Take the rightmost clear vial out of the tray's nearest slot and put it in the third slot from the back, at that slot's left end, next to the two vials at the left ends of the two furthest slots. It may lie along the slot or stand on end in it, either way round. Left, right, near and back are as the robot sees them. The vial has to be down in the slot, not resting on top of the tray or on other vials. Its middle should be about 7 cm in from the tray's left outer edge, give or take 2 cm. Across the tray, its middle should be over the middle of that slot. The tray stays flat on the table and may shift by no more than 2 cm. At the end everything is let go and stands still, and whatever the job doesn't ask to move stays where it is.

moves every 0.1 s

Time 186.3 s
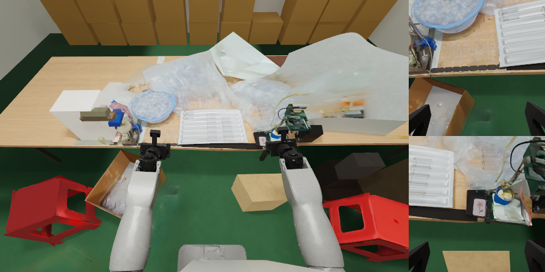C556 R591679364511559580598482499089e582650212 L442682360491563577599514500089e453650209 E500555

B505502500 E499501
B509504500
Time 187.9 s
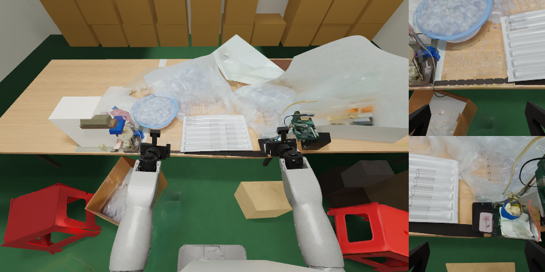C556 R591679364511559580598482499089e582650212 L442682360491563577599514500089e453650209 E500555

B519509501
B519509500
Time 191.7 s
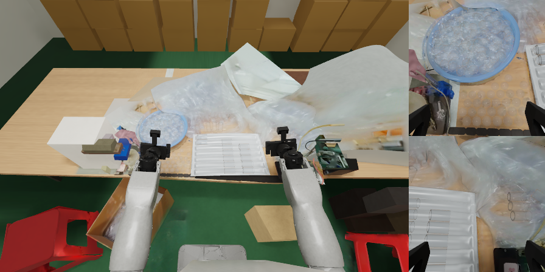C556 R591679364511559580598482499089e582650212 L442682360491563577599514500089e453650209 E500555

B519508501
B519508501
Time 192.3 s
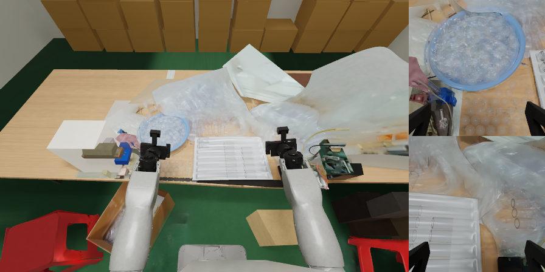C556 R591679364511559580598482499089e582650212 L442682360491563577599514500089e453650209 E500555

B519509501
B519509500
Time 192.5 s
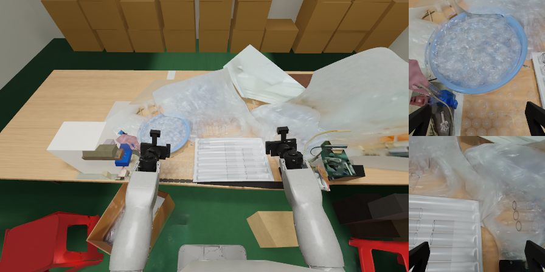C556 R591679364511559580598482499089e582650212 L442682360491563577599514500089e453650209 E500555

B519508500
B519508501
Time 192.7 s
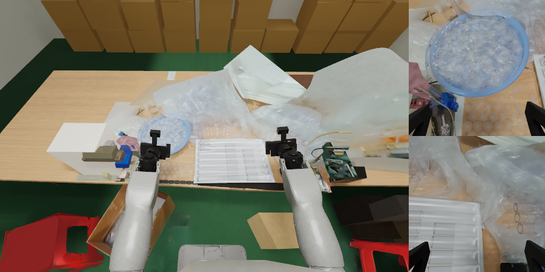C556 R591679364511559580598482499089e582650212 L442682360491563577599514500089e453650209 E500555

B519508501
B519508501
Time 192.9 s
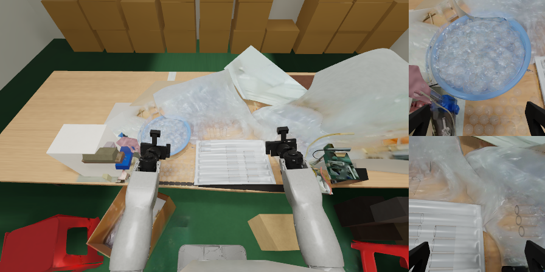C556 R591679364511559580598482499089e582650212 L442682360491563577599514500089e453650209 E500555

B519509501
B519509501
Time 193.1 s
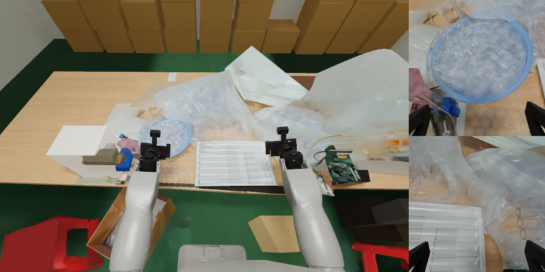C556 R591679364511559580598482499089e582650212 L442682360491563577599514500089e453650209 E500555

B519509501
B519509501
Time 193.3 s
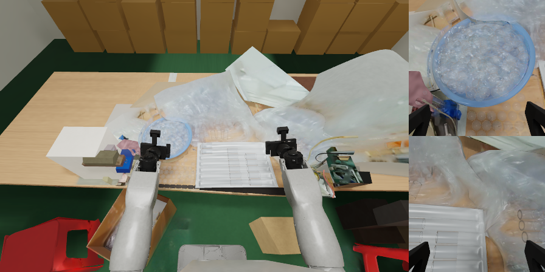C556 R591679364511559580598482499089e582650212 L442682360491563577599514500089e453650209 E500555

B519508501
B519508501
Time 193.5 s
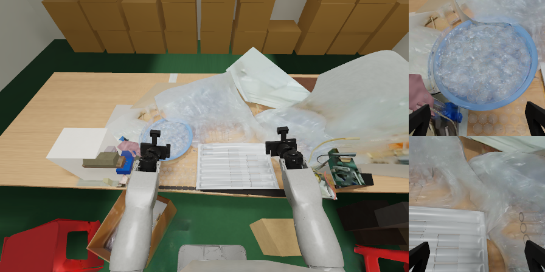C556 R591679364511559580598482499089e582650212 L442682360491563577599514500089e453650209 E500555

B519508500
B519509500
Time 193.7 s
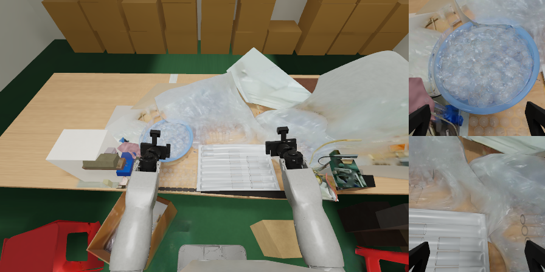C556 R591679364511559580598482499089e582650212 L442682360491563577599514500089e453650209 E500555

B519509501
B519509501
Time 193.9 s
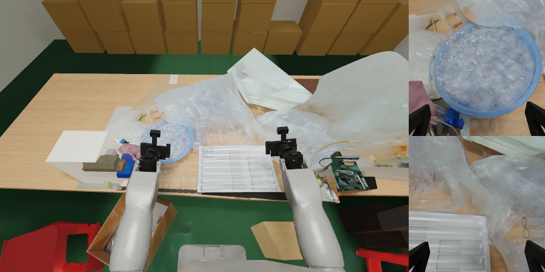C556 R591679364511559580598482499089e582650212 L442682360491563577599514500089e453650209 E500555

B519509501
B518508501
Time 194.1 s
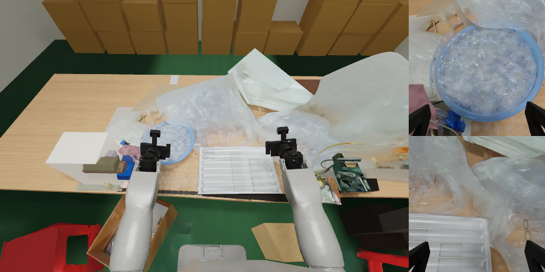C556 R591679364511559580598482499089e582650212 L442682360491563577599514500089e453650209 E500555

B518508501
B518508501
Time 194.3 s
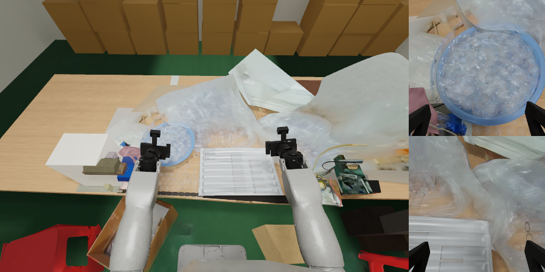C556 R591679364511559580598482499089e582650212 L442682360491563577599514500089e453650209 E500555

B519509501
B519509501
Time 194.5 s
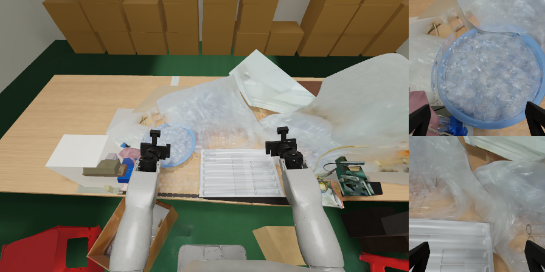C556 R591679364511559580598482499089e582650212 L442682360491563577599514500089e453650209 E500555

B519509501
B519509501
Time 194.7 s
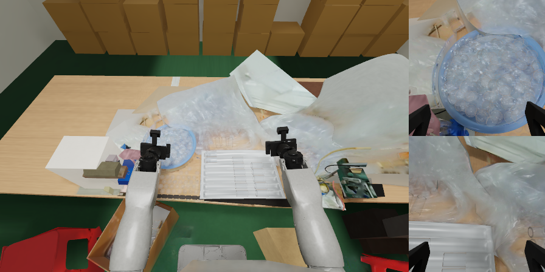C556 R591679364511559580598482499089e582650212 L442682360491563577599514500089e453650209 E500555

B519508500
B519508500
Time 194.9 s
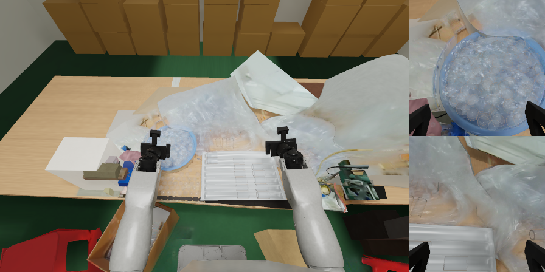C556 R591679364511559580598482499089e582650212 L442682360491563577599514500089e453650209 E500555

B519508501
B519509501
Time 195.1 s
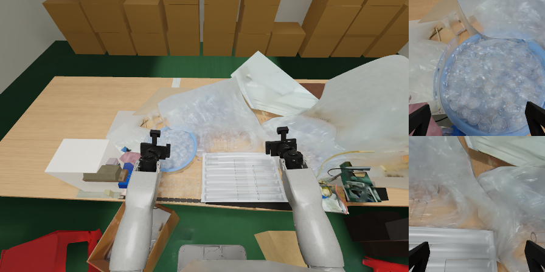C556 R591679364511559580598482499089e582650212 L442682360491563577599514500089e453650209 E500555

B519509501
B519509501
